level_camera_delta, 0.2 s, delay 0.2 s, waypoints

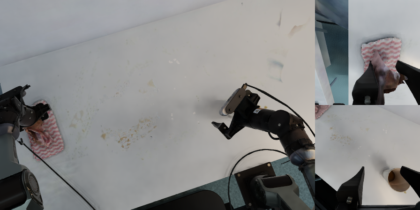R 204 881 204, -44 83 34, 62 0 79, 96. L -400 975 200, -4 99 10, 89 -1 45, 56. Camera 1010, 0 97 25, 100 0 0

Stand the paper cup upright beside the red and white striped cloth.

R500501499500500500501 L499500499500500500532
